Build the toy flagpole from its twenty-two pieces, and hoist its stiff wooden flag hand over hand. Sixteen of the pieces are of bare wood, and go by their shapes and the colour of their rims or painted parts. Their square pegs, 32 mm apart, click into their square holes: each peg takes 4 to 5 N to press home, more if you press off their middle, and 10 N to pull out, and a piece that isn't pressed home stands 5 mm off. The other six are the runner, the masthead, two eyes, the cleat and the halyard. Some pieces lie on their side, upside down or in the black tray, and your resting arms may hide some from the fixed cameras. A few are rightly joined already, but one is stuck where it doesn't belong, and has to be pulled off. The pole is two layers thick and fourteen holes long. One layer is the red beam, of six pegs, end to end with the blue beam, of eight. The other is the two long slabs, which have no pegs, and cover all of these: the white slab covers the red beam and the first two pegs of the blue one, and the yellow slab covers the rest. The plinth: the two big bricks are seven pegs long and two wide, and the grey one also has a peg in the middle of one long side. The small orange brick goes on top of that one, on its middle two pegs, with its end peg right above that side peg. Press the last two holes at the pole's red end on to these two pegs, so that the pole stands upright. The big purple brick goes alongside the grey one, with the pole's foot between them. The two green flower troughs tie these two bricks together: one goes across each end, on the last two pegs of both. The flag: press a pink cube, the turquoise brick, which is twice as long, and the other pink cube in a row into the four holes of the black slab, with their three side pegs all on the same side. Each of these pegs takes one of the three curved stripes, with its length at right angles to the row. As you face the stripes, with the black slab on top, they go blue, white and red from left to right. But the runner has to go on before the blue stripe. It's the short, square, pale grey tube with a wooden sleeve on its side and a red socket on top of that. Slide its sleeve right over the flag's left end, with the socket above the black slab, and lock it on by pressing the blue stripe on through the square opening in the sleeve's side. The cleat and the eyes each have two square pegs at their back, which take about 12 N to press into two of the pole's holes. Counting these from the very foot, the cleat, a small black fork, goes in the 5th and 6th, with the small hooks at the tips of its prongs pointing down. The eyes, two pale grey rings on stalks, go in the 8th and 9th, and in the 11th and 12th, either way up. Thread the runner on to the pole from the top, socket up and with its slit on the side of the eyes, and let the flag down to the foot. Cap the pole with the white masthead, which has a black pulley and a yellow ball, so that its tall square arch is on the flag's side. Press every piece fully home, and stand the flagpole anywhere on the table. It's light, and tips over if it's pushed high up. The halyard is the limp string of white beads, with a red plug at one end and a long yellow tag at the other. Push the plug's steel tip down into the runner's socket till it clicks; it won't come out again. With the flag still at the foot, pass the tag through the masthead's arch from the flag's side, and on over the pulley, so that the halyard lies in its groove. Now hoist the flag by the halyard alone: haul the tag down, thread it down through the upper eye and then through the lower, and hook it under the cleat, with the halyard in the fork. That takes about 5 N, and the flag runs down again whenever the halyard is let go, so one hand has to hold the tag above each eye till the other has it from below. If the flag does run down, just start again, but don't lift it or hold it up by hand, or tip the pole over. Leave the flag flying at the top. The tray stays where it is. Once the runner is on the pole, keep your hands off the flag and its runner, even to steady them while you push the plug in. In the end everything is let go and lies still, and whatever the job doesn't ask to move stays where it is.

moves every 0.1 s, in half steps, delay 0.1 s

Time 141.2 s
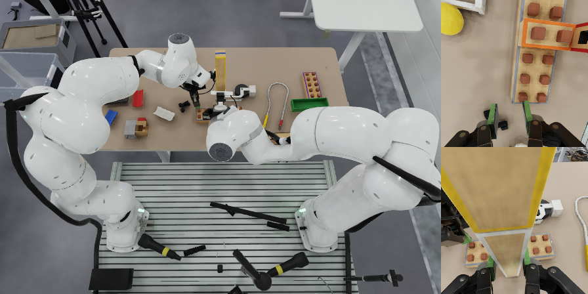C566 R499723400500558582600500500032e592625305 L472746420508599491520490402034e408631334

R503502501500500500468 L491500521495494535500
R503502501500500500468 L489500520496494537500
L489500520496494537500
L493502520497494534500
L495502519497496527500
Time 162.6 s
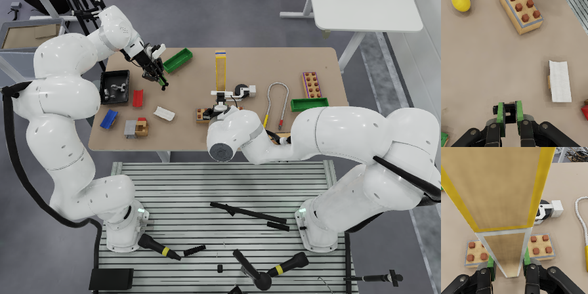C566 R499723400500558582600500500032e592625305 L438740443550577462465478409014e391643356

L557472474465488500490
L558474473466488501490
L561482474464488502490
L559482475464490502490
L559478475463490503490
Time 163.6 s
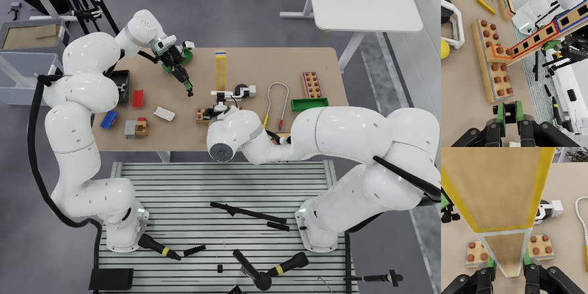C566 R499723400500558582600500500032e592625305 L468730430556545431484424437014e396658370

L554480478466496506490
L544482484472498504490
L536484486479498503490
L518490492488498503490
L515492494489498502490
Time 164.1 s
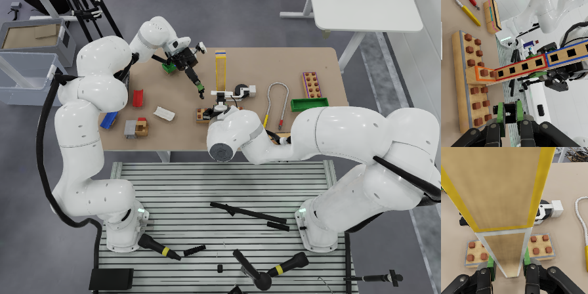C566 R499723400500558582600500500032e592625305 L480726424557529423489410458014e400665375

L517490493488498503490
L521492492488500500490
L518494494491500501490
L511492496492500502490
L509492495492500502490
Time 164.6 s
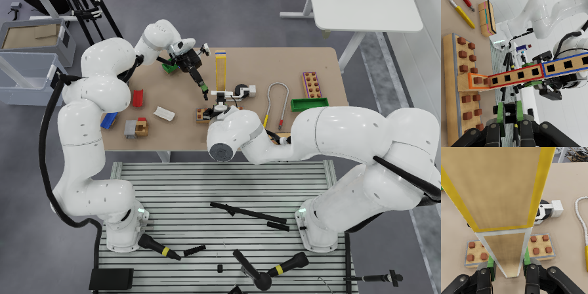C566 R499723400500558582600500500032e592625305 L484725423557523421492406467014e401668376

L513492495491500501490
L516494495491500501490
L508496498
L501496502
L498496501
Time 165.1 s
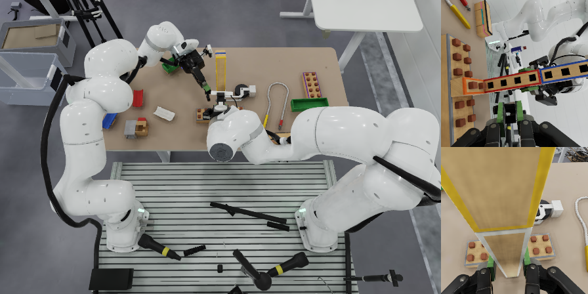C566 R499723400500558582600500500032e592625305 L487724421556519420493404472014e402669377

hold
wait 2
L499500498e503496498
L499504498e519494496
L499506498e536492491
L501500497e546490487
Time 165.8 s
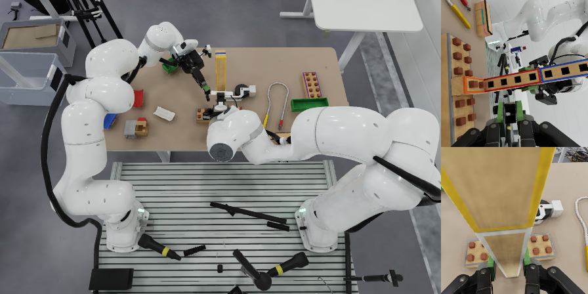C566 R499723400500558582600500500032e592625305 L486725421557518420493404473014e404669377

L501492502e541490488
L499490503e527494491
L498494504e511496496
hold
hold
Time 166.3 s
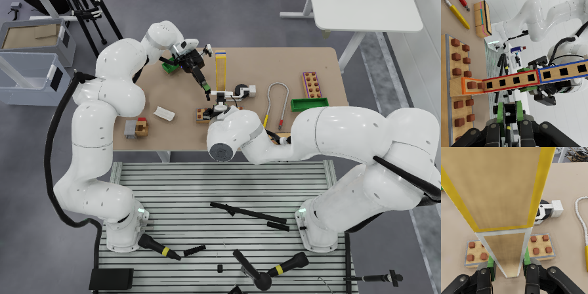C566 R499723400500558582600500500032e592625305 L487724422556519420493404473014e411668375

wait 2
L520492491488500503490
L536488482477500504490
L543490482477500504490
L522496494488500503490
L512490497492500502490
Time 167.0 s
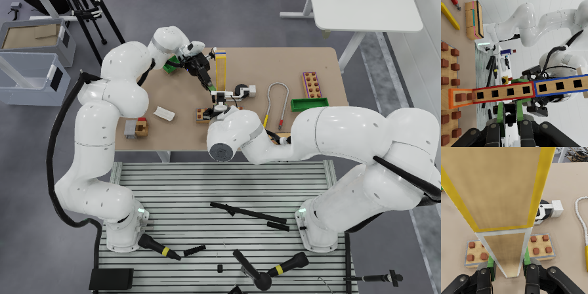C566 R499723400500558582600500500032e592625305 L493722418556509418495401486014e414671376

L515490494489500504490
L523494491488500503490
L518498494489500502490
L512496497492500502490
L511494496492502502490
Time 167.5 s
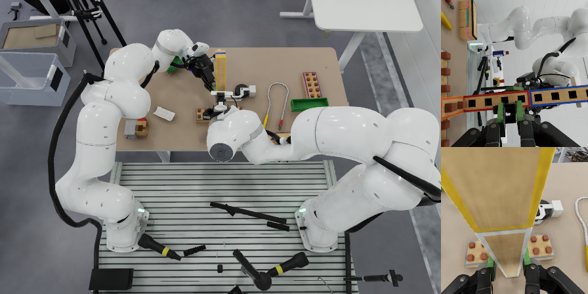C566 R499723400500558582600500500032e592625305 L497721417556504417498400494014e415673377

L513494495491502501490
L514496496491500501490
L507498500
hold
hold
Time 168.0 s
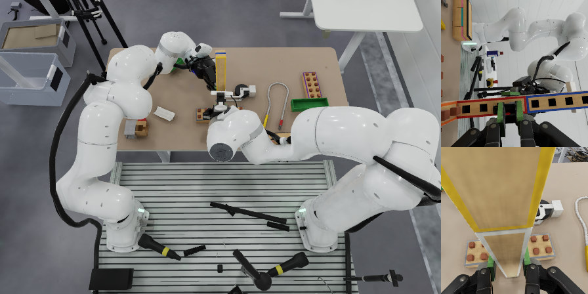C566 R499723400500558582600500500032e592625305 L499720416555499417499400500014e415675377

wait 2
L502498492
L504498484
L505498485499500503490
L502502492
L499502494
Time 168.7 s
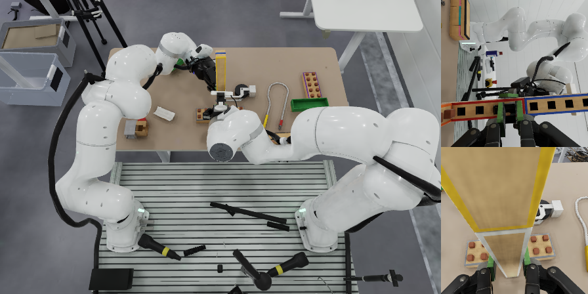C566 R499723400500558582600500500032e592625305 L500719414555499417500400501014e415672376

L499504491
L500502488
R501502502 L499502491
R500502504 L499502491
R501502506 L500502488
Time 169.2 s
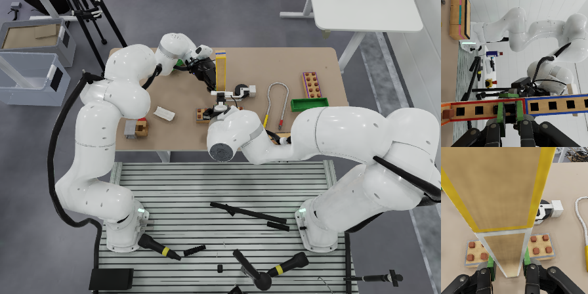C566 R499723400500558582600500500032e592625305 L500719412556499417500400501014e415670375

R501502509 L501502486
R502502511 L500502484
R501502513 L502502483
R500502516 L501502481
R501502518 L501502478
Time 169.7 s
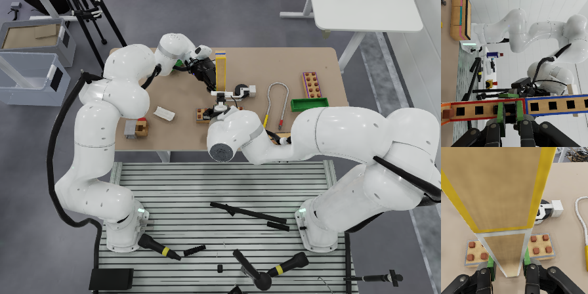C566 R499723400500558582600500501032e592625305 L500719412557500418500400501014e415669375

R500500500 L500500500500500500490
hold
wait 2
L500500504
L500500512
L498500517
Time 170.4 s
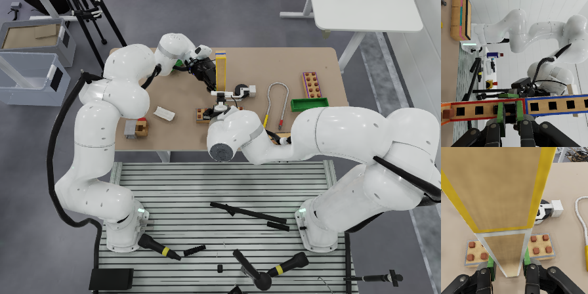C566 R499723400500558582600500500032e592625305 L500719413557500418500400500014e415670375

L497502515
L500500507
hold
hold
hold
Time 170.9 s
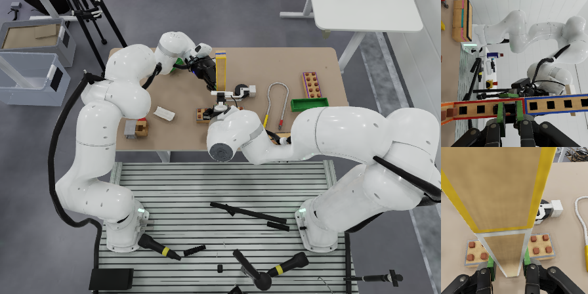C566 R499723400500558582600500500032e592625305 L500719415557500418500400501014e415672376

hold
L500502493500502500490
L501502486501504497490
L502502483
L500502484
L497506490
L498510492
L496506493
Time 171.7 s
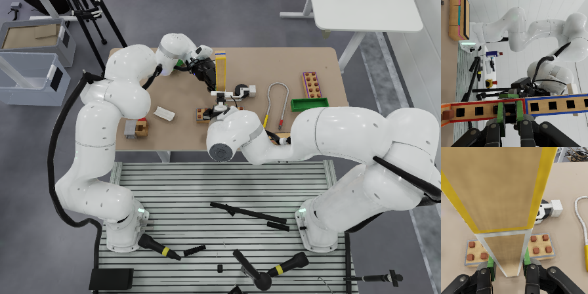C566 R499723400500558582600499500032e592625305 L500719412556499417499400501014e415671375

L494500497
L494496497
L496494498
L502494499
L506494499
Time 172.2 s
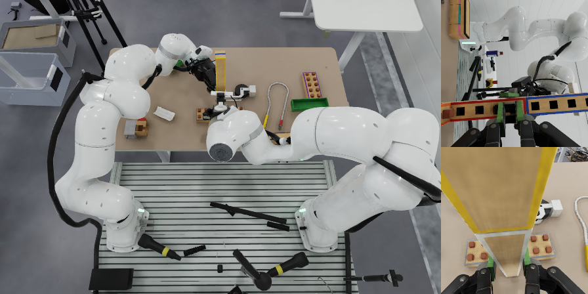C566 R499723400500558582600499500032e592625305 L500719412556500417499400500014e415670375

L508498498
L507502496
L502504496
L499508498
L499504498
L498500501
R498500501 L499500498
R498500504 L500500496
R499500505 L499500494
R498500508 L499500491
R499500510 L500500488
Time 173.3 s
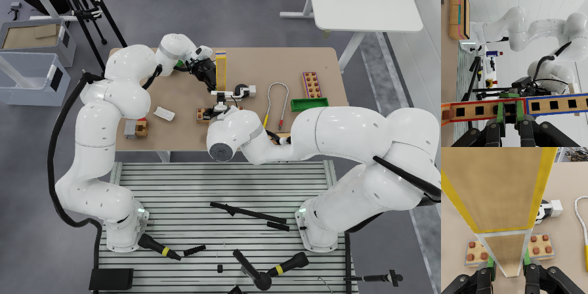C566 R499723400500558582600500500032e592625305 L500719412556499417499400500014e415670375

R498500513 L499500487
R499500514 L500500484
R498500517 L501500481
R497500518 L501500481
R500500500 L500500500500500500490
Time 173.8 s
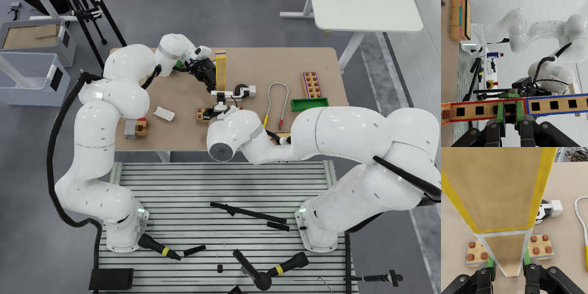C566 R499723400500558582600499500032e592625305 L500719412557500418499400500014e415669375

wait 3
R499500503 L501500497
R500500504 L500500496
R500500507 L500500493
R501500509 L501500490
R500500512 L500500488
R500500512 L501500486
R499500514 L502500483
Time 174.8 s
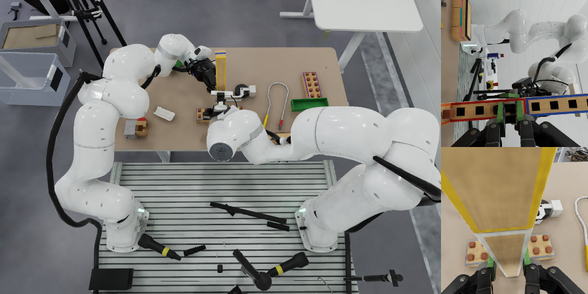C566 R499723400500558582600500500032e592625305 L500719412558500418500400500014e415668374

R498500517 L501500481
R499500519 L502500480
R499500522 L503500477
R500500523 L502500476
R499500526 L503500473
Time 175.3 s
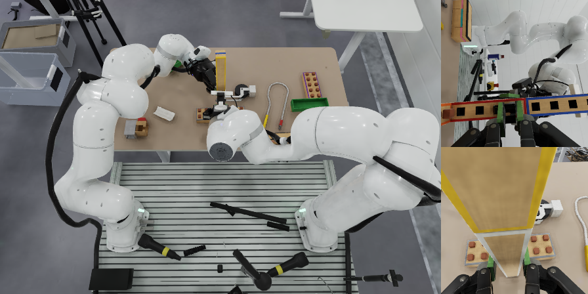C566 R499723400500558582600500500032e592625305 L500719412558500419500400499014e415667374

R499500526 L504500475
R500500523 L501500478
R499500526 L502500476
R500500528 L503500473
R500500500 L500500500500500500490
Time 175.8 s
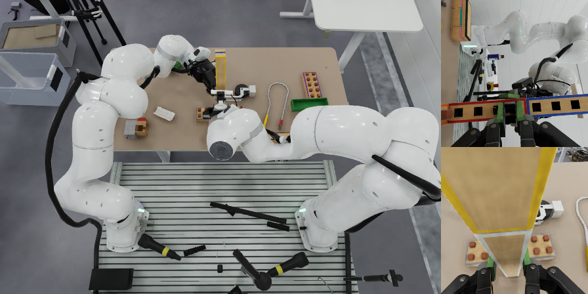C566 R499723401500558581600500500032e591625305 L500719411559500419500400499014e415666373

hold
hold
hold
hold
R500500500500500500514 L500500500500500500516
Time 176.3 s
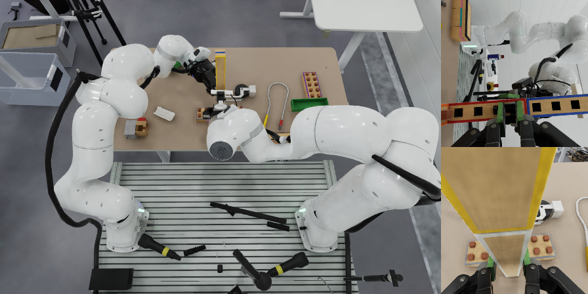C566 R499723401500558582600500500032e591625305 L500719411559500419499400499014e415666373

R500500500500500500514 L500500500500500500516
R500500500500500500514 L500500500500500500516
R497498499500500500508 L500500500500500500509
R497494499
R497494499
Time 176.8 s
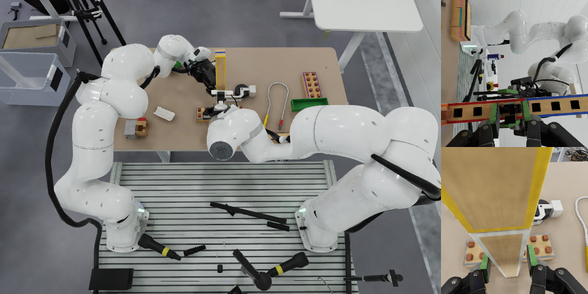C566 R499723401500558581600499500046e591625305 L500719411558500419499400499030e415666373

R497496499
R497496499
R497496499
R497494499
R497494499
R497496499
R499496498
R499496498
R498474497 L482502524
R500450496 L464502549501498502500
R501440495 L456500556
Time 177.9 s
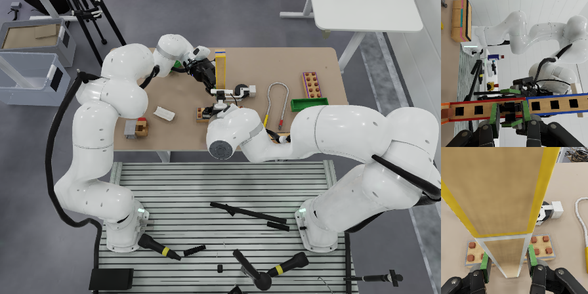C566 R499720401500558581600500500046e592625305 L498719414559500419500400499030e414667374

R503442494 L449504532508500514500
R501442495 L445510513515500526500
R500450496 L453504507513500522500
R500446493 L448506502512498521500
R500442493 L444520503513496527500
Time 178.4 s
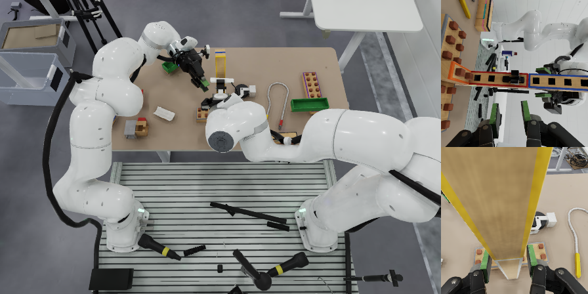C566 R499706401500558582600500500046e598625299 L484720421559515421514401492030e410665374

R501448497 L454510501512496521500
R502478496 L453500499512494521500
R501506497 L447520501515494526500
L455514503514496520500
R496496498501500502460 L453500499513494518500
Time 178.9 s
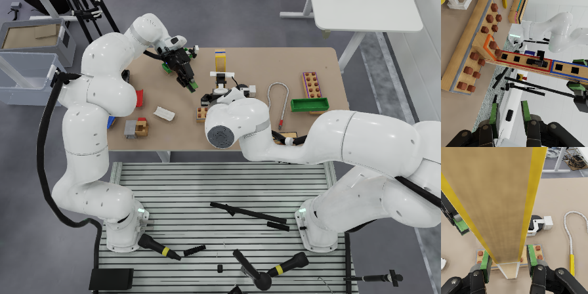C566 R499699400501558581600499500046e600625296 L470723422557537427536408482030e408655367

R498498497501500502460 L446516503515492526500
R499498498500500500460 L454512501511494519500
R502498499500500500467 L455502498511492519500
R502498499500500500468 L446518503515490526500
R502498499500500500468 L453512502514492520500
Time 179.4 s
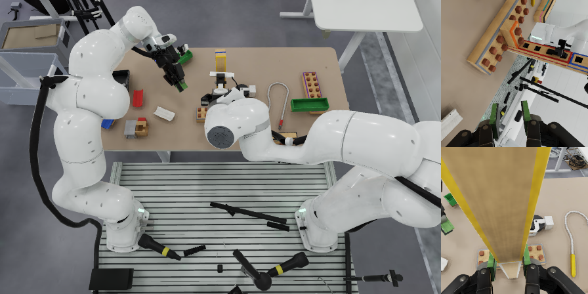C566 R499699400500558582600500500032e600625296 L458726424553555435554420476030e407646359

R502498499500500500468 L452500498513492518500
L445516504517488525500
L455512503515492517500
L454502497514490515500
L441514506516486523500
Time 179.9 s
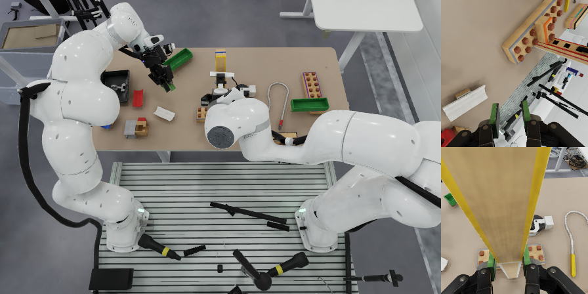C566 R499699400500558581600500500032e600625296 L445727425547571448570434472030e404638349

L453512502515490517500
L456502496514490515500
L444514507518486522500
L454510504515490517500
L454504497515490514500
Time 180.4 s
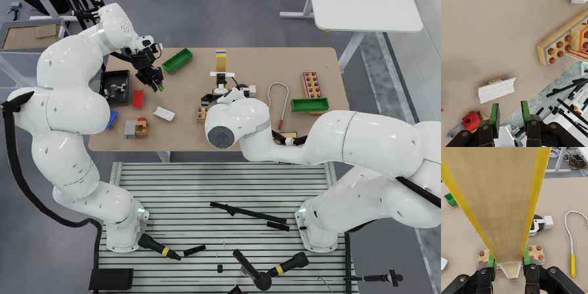C566 R499699400500558581600500500032e600625296 L431730427538585464583451473030e401632339

L444510507518484519500
L453510502515488514500
L454506497514488513500
L442510508520484518500
L454510504517488513500
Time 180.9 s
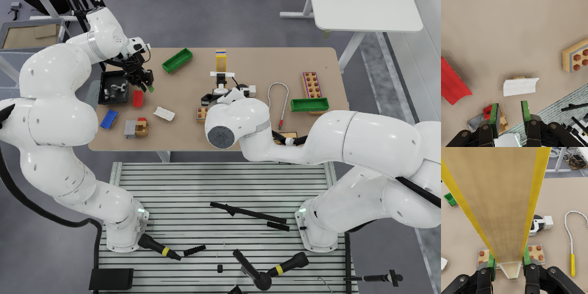C566 R499699400500558581600500500032e600625296 L418732428529594481592467479030e398628329

L455506494516488512500
L442510508519484517500
L454508504517488513500
L454506497518488511500
L441506506522482515500
